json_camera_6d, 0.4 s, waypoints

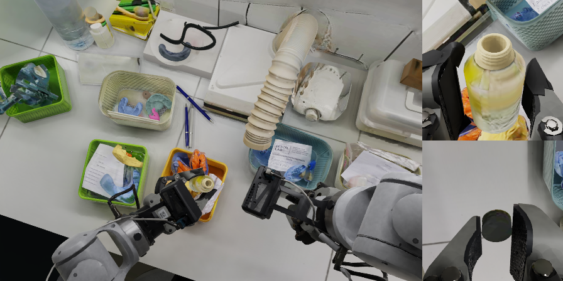R 140 116 659, -28 10 96, 42 -88 22, 18. L -14 78 736, 73 -51 45, 53 84 10, 35. Camera 891, 0 -26 -97
{"right": {"position": [0.140, 0.116, 0.659], "rotation": [-0.863, -0.464, -0.201, 0.423, -0.880, 0.217], "gripper": 0.018}, "left": {"position": [-0.014, 0.078, 0.736], "rotation": [0.429, -0.164, -0.888, 0.526, 0.845, 0.098], "gripper": 0.035}}

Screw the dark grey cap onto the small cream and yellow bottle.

{"right": {"position": [0.091, 0.087, 0.667], "rotation": [-0.849, -0.445, -0.286, 0.396, -0.893, 0.214], "gripper": 0.000}, "left": {"position": [0.023, 0.075, 0.745], "rotation": [0.495, -0.118, -0.861, 0.484, 0.860, 0.160], "gripper": 0.000}}
